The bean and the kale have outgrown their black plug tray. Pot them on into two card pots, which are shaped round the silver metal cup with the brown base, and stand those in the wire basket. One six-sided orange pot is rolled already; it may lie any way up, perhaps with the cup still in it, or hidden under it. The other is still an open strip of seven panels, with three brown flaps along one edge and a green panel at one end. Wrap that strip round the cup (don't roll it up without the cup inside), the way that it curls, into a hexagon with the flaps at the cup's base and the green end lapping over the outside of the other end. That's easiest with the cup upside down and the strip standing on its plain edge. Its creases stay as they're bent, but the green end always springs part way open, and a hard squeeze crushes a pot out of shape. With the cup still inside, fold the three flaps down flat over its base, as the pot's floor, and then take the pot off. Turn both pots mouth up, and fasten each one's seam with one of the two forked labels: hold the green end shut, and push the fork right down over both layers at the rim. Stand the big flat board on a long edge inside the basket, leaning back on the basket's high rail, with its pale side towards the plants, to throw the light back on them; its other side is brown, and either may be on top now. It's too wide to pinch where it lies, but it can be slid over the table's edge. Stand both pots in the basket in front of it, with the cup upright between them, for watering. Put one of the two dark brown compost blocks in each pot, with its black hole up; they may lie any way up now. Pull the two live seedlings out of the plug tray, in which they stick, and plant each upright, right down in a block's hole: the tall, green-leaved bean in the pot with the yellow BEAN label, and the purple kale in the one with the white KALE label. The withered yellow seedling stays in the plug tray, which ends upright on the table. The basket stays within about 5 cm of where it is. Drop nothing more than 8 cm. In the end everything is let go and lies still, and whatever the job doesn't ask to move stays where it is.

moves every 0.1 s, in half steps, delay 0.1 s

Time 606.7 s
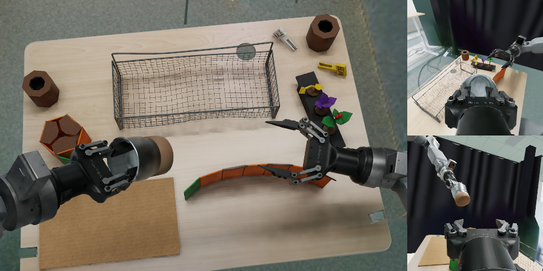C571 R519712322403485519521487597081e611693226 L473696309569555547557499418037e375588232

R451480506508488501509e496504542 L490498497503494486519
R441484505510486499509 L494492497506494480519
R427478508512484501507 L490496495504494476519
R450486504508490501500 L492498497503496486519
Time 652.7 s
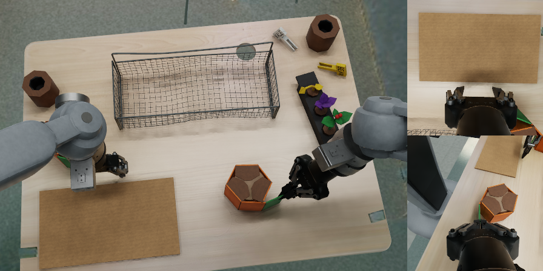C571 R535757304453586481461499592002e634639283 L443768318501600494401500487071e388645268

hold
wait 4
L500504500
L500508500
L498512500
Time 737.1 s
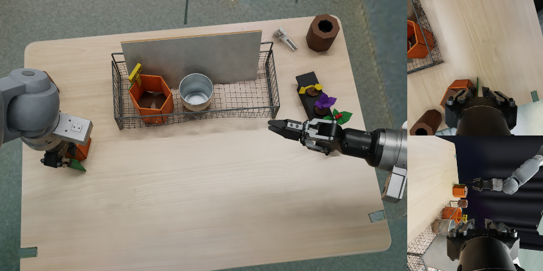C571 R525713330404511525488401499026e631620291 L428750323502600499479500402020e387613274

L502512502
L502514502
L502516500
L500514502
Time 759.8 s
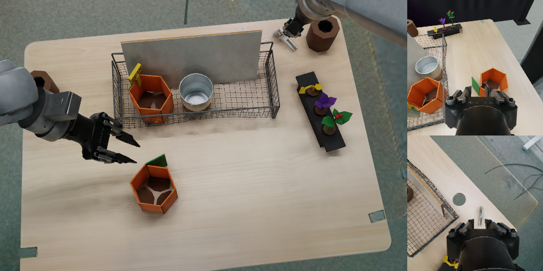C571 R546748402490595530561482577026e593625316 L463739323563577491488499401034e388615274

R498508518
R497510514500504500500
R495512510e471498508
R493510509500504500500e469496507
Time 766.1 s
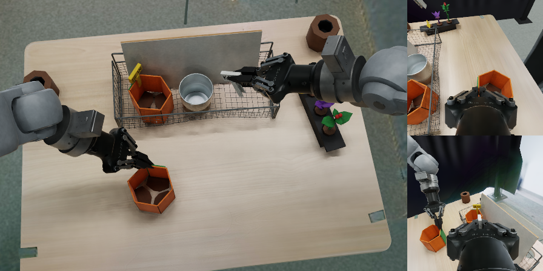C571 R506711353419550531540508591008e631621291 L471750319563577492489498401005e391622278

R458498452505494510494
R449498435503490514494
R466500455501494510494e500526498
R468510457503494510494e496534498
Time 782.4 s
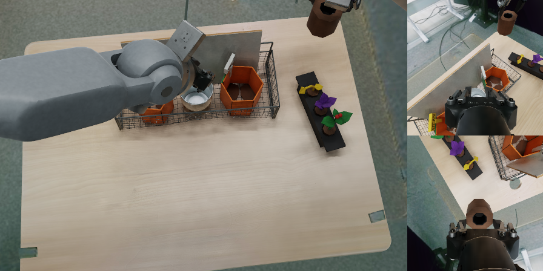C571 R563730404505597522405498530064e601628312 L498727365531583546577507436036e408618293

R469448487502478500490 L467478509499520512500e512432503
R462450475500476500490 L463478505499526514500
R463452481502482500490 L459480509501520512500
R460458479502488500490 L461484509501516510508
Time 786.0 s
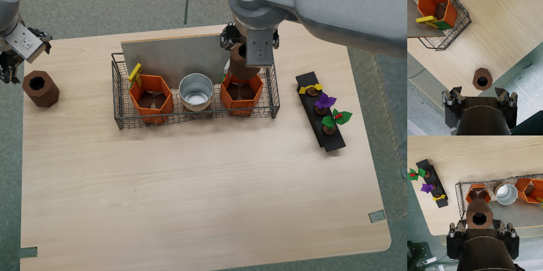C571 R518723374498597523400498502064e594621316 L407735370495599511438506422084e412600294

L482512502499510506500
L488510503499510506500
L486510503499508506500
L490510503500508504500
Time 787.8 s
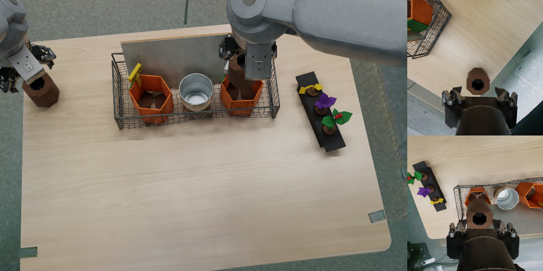C571 R518728371497597524400497501064e595623315 L403747369491599511426501433084e415608297

R500540496 L495528510
R500534498 L499512508
R500536496 L502504504
R500548496 L502498504
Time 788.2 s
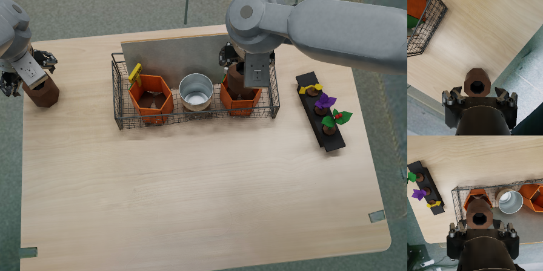C571 R518735371497597524400497501064e593627315 L402755370491599511426500433084e417614299

R500560498
R502542496
R504536496e494528496
R500536500e494530496
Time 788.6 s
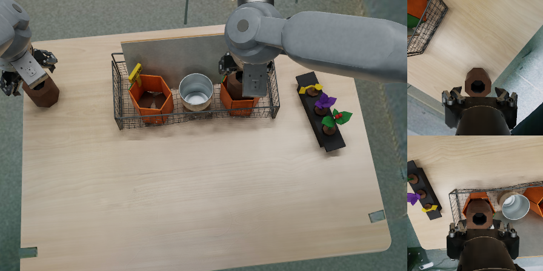C571 R518743370498597523400497501064e591631315 L402754370491599511426500433084e417614299

R499544494
R499528494
R500522496
R500522498
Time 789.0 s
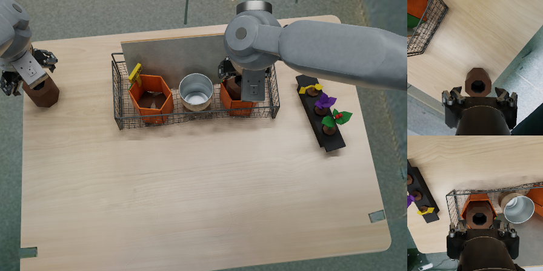C571 R518749371497597524400497501064e590636315 L402754370491599511426501433084e417614299

R500522496
R502514498
R500514498
R500518498
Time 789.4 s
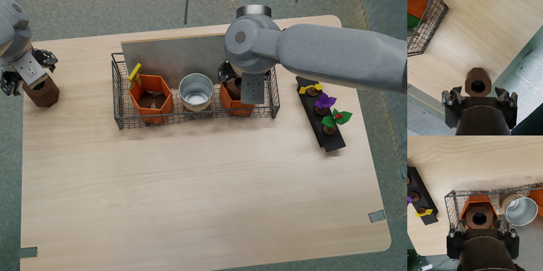C571 R518752371497597524400497501064e590637315 L402754370491599511426501433084e417614299

R500522496
R502518496
R500512496500500500514 L500500500500500500460
R500506498500500500506 L500500500500500500460
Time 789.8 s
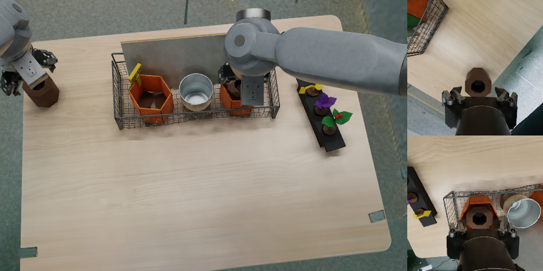C571 R518754371497597524400497501064e589638315 L402754370491599511426501433079e417614299

R500504496 L500500500500500500467
R500504496 L500500500500500500478
R500504496 L500500500500500500478
R500504498 L500500500500500500478
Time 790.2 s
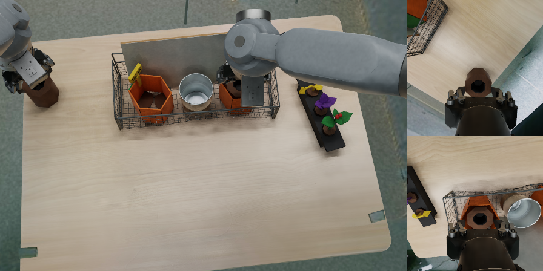C571 R518755371497597524400497501070e589639315 L402754370491599511426501433064e417614299

R500504498
R500504498
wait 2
R501480492 L500468500
R501458488 L500436500
R499426492 L520412498498506498490
R496406498 L543412488494512497490
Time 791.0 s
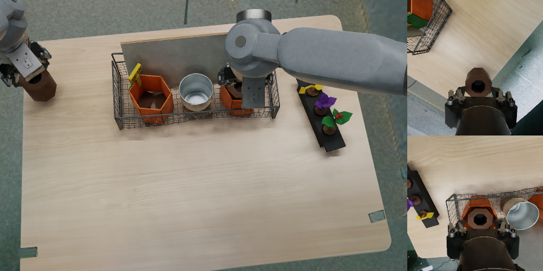C571 R518751368498597523400498501069e591636314 L403746371491599511425501434064e416608297

R507424493508496503495 L558432483492516497490
R519450486514494503500 L559448485494516496490e493460485
R530470472514494501500 L560458483492516495490e491470487
R518478479508496501500 L541470489494510496490
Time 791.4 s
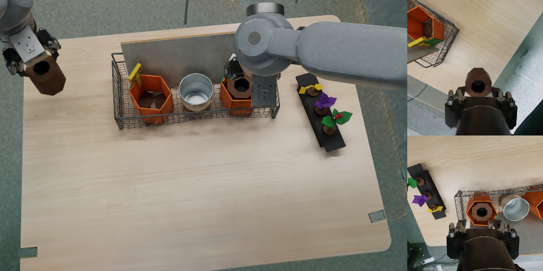C571 R521739367497596527400497499066e598630313 L412733369493599508420500441064e415597295

R524486476512494503500e548502476 L543472494496512498490
R538490473520492504500e567506464 L551468488496518498490
R548498454520492506500 L565460489496522498490
R527498462512494503500 L545474494498514498490
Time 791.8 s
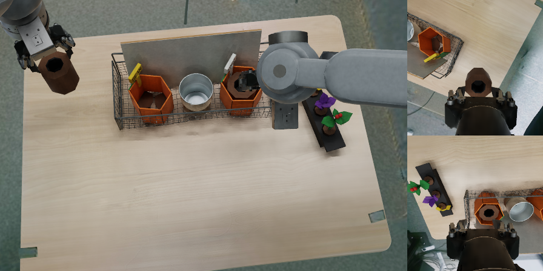C571 R528736362494592539400496494065e610630308 L422725367497600505413500450064e416592294

R529498464512494503500 L547480492498514498490e498490496
R537494469520492504500 L555478491498518498490e498490496
R552500452520492504500 L573470492498522496490
R531500463512494503500 L549480494498516498490
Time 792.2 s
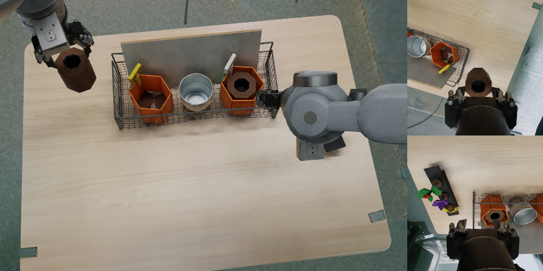C571 R535736356490586550401495488065e620630300 L433720366499600504408501461064e417589293

R531498465512494503500 L549488496500518500490
R539494467520492504500 L558488497502522500490
R554502450520494504500 L579484495502526498490
R555502446522492504500 L577490496504528498490e512498505
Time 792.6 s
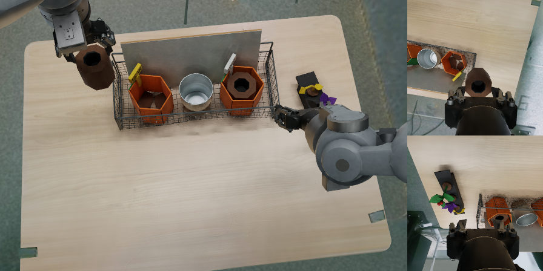C571 R543735350485579560402495482065e630630291 L444717366500600505403501474064e420586294

R555500446522492504500 L576500498506528501490e509506507
R553504448518494504500 L573506496504524500490
R550508460520492504500e542508431 L570516498506524501490
R551516466522492502500e536512435 L568522504510526501490
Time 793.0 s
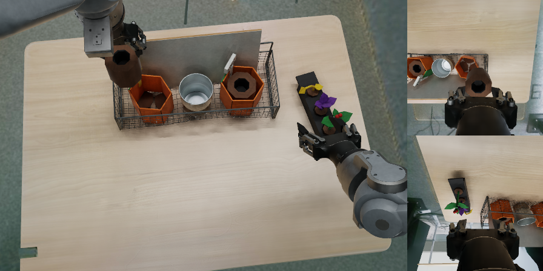C571 R552735341479567571403496475065e639630279 L458716367501600509400501493064e424586295

R553522468518496502500 L564524499510524501490
R548540484512496501500 L538514497506512501490
R544554498508498501500 L512506495e492512501
R542554506506500499500 Le486510499
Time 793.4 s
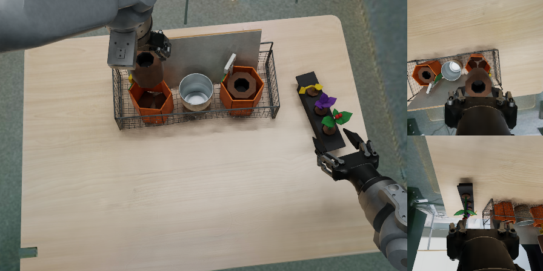C571 R561740336474558577405497470065e644633270 L468719368501599515400501505064e427587298

R528544506504498498500e499528488
R519536510504498500500e501528484
R519530512
R517522511504500500500
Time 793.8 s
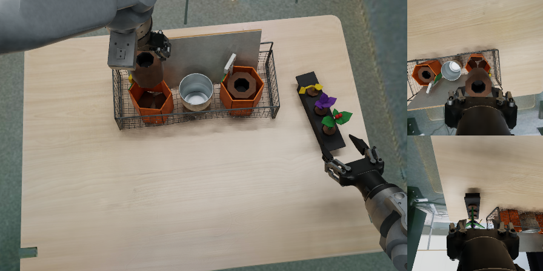C571 R565748336473557578405497469065e643637269 L468720367502599515400501505064e426589297

R509514513
R509512511504500498500e501518486
R505510508e502520482
R509512507
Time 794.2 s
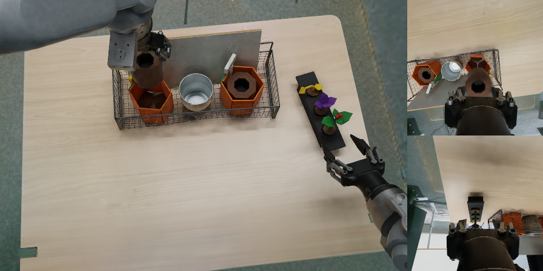C571 R567753337473555579405498468065e643641268 L468720367501599515400501505064e426589297

R509510509504500500500
R507508511
R503504508
R501498506e503506488
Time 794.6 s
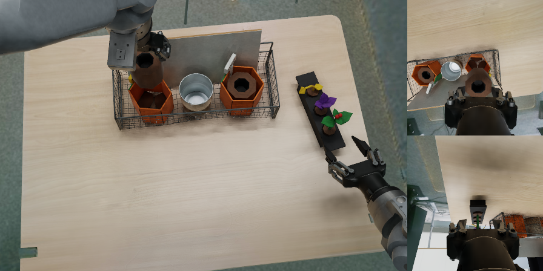C571 R569755338473554580405499468065e643643267 L468720367501599515400501505064e426589297

R499496506e503504488
R501496506
R501496506
R501496506
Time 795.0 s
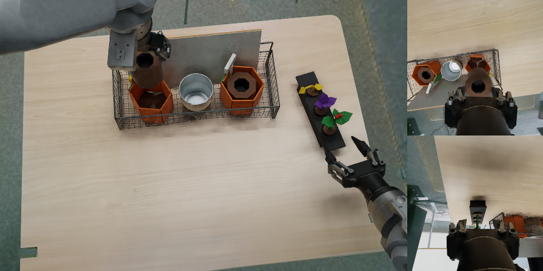C571 R569756338473554580405498468065e643643266 L468720367501599515400501505064e426589297

R499496506
R500496504
R500498504
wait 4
R497526514 L499514488
R493552530 L496528476498500500490
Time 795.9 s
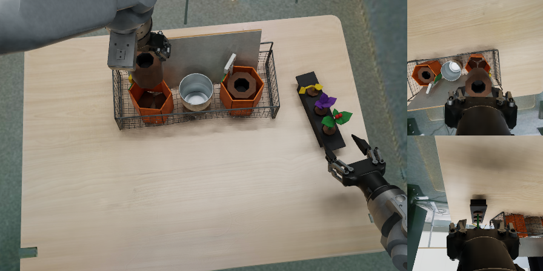C571 R569755339473554580405499469065e643643266 L468720367501599515400501505064e426589297

R494548528 L496528474
R496536524e488536495 L497532486
R494532524e491536487 L498538496
R497520516 L498542496
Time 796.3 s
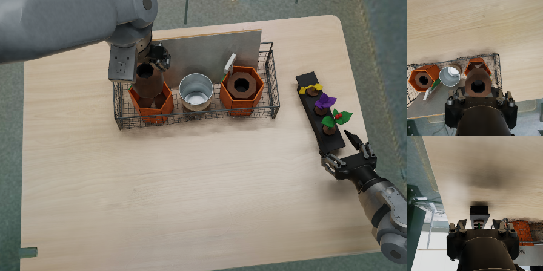C571 R567764345473553580405499468065e639650269 L468726364502599514400501505064e425591298

R500508504 L498534502e493532507
L500528504e494532505
R500504498 L500528502
Re506510478 L500540504
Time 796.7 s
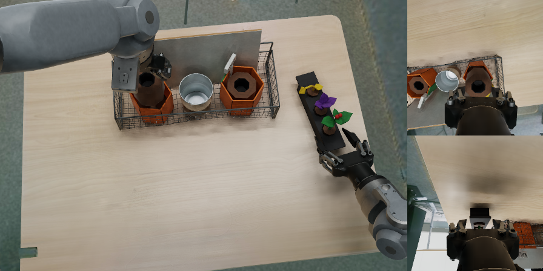C571 R567765346473553580405499468065e638653268 L468733363501599514400501505064e424598300

Re506510474 L500552504
R504500496 L500536500
L496530502e496530504
L499530508e494534503
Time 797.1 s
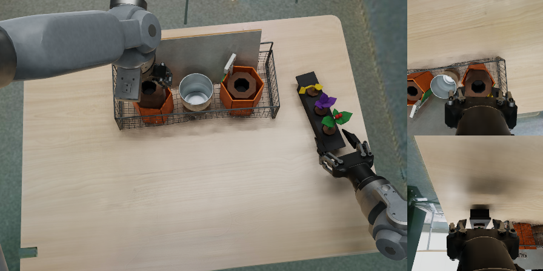C571 R567766346473554580405499469065e639654265 L468741363502599514400501506064e425603301

L498536502
Re504510480 L498520504
Re504510478 L499516506
L502516504
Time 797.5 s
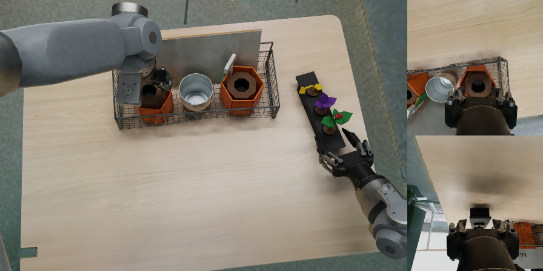C571 R567766346473553580405499468065e639654264 L468747363501599514400501505064e425609302

L500518502
L500510504e494516499
L498510504e492518497
L500512502
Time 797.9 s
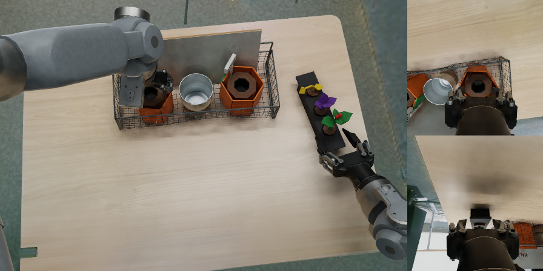C571 R567766346473553580405499469065e639655263 L468749363501599514400501505064e425611302

Re504508482 L498514502
Re504510480 L500512502
R502502500500502502460 L502506502500498500514
R500500500500500500460 L500500502500498500506
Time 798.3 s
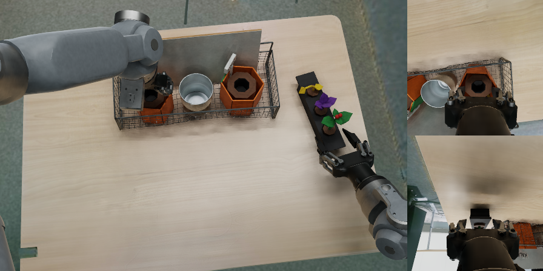C571 R567766346473553580405499469060e640656261 L468752363501599514400501505064e425614302

R500500500500500500466
R500500502500500500476
R500502500500500500475
R500500500500500500475
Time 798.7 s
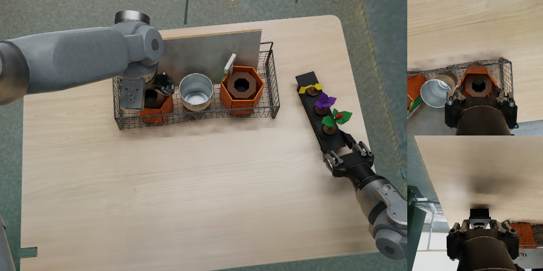C571 R567766346473553580405498469046e640656261 L468752363501599514400501505070e425614302

hold
hold
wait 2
L500476498
L501454494
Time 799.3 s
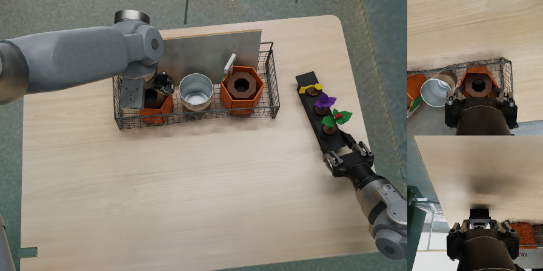C571 R567766346473553580405498469046e640656260 L468751363501599514400501504070e425613302

L503424492
L505410486
L517428487497492492488e469464481
L527458484491482483488e473490486
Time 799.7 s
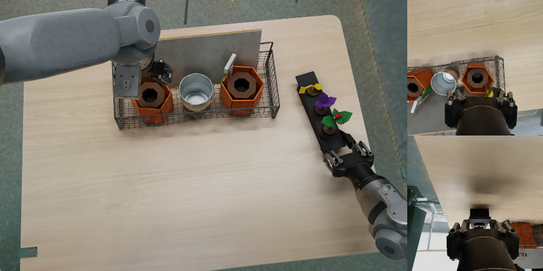C571 R567766346473553580405498469046e640656260 L467738363501599514400500504070e422604300

L532484483488474481491
L533488491488470479500
L533490495488470479500
L529494492488468479500
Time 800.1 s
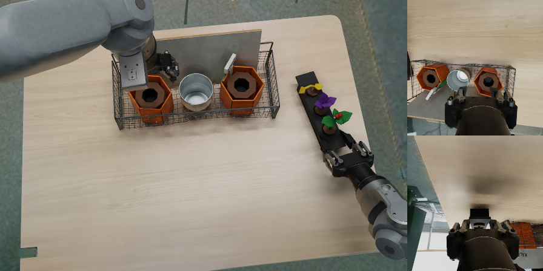C571 R567766346473553580405498469046e640656260 L474732360513599508402514486058e418603298

L533496493490468479500
L533496493490470479500
L533498491488470479500
L533498491488468479500e477532490
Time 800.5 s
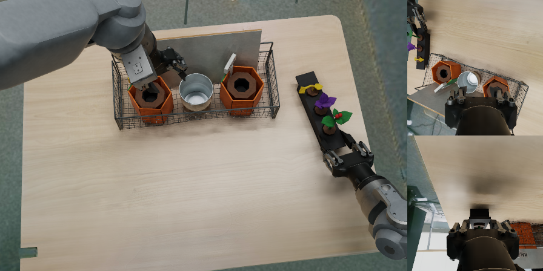C571 R567766346473553580405498469046e640656260 L482731358529596503412527460058e414607296

L545502488488468479492e481538492
L562504481488470479492
L572510476488472479488
L574514476488474481492
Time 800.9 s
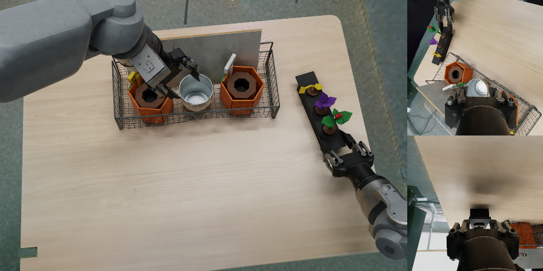C571 R567766346473553580405498469046e640656260 L490731356540591503427534441052e411612295

L550512482491482487495
L552510482491482487491e496538498
L562512481489476483492e494546496
L550514478491482485494
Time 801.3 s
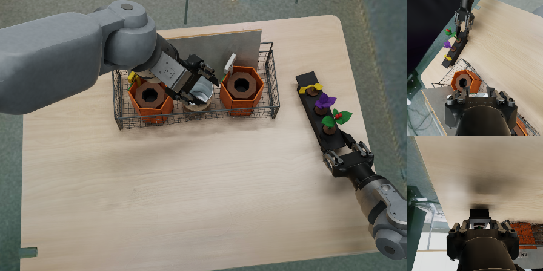C571 R567766346473553580405498469046e640656260 L501733353550587505442538428042e411619295

L550512480493482485500
L562510483491476483500
L550512476491484487500
L552512476491484487493
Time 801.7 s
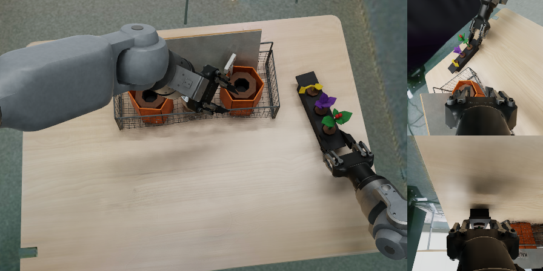C571 R567766346473553580405498469046e640656260 L514736349559580509460538417037e411627295

L564510483489476483493
L552512476491482485495e501548492
L552512476491482485491e501552488
L562510483491476483492
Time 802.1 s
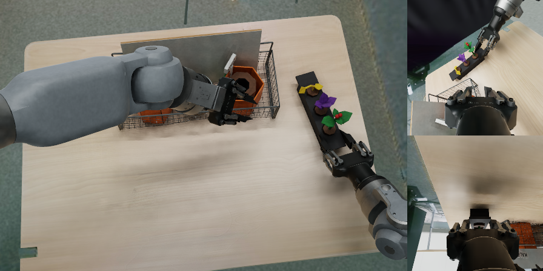C571 R567766346473553580405498469046e640656260 L523738346565575512474536411031e412634294

L552512478491482487495
L554514477491482485500
L559516485490476481500
L546518478491484487500
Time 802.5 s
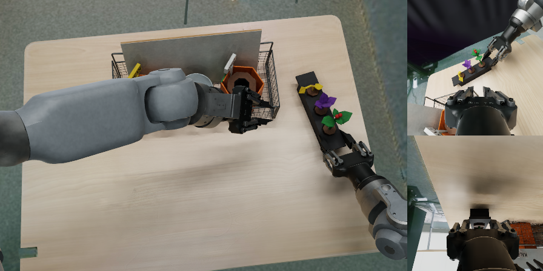C571 R567766346473553580405498469046e640656260 L535740344571568520495533406023e413644292

L533514485491482487500
L535510495490472481500
L538520483486470479500e503574462
L538520479486470479500e508576458
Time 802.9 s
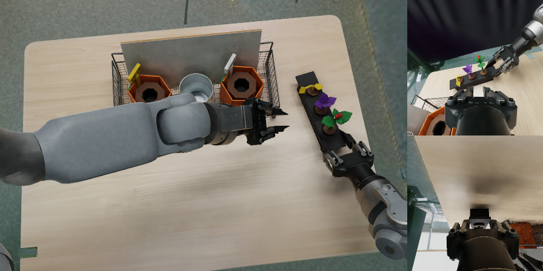C571 R567766346473553580405498469046e640656260 L542744342574561528515525404023e415654288

L539518485488470477500
L540522483488470479500
L523514488491482487500
L519510492493484489500
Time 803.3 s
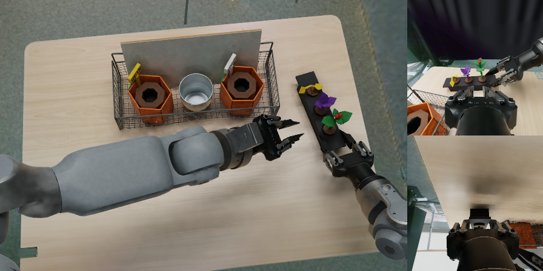C571 R567766346473553580405498469046e640656260 L550748339576553538537514408023e418667281

L520508502493480485500
L523516488491482485500
L511512493495490494500
L508506499497492494500
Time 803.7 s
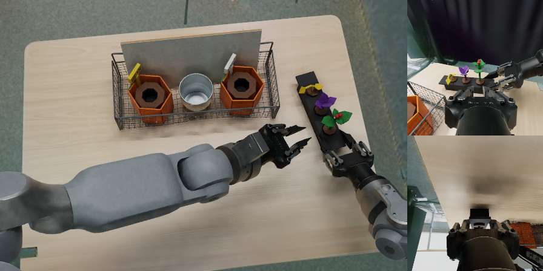C571 R567766346473553580405498469046e640656260 L553750338575549544548506412023e420673277

L512504501497490494500
L513510493495488494500
L514508495495488492500
L512508495495490492500
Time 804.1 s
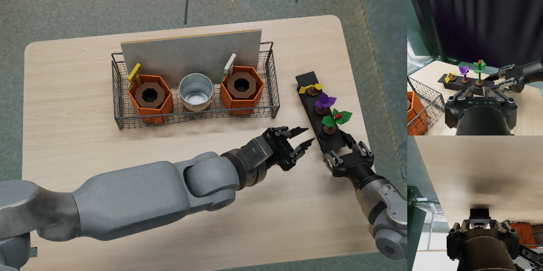C571 R567766346473553580405498469046e640656260 L556751338574547548554502416023e422677275

L510508497497492494500
L504504500498496496500e505516484
Le501510488
hold
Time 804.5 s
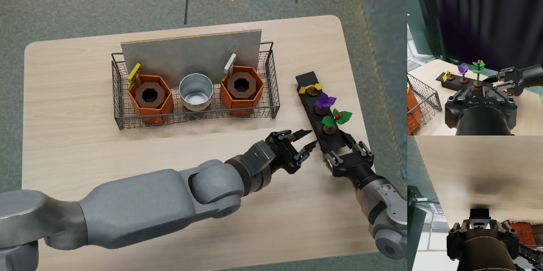C571 R567766346473553580405498469046e640656260 L558752337574544551558497419023e424680272

hold
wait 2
L521504510500496502500
L538504521500492502500
L539498517500494498500
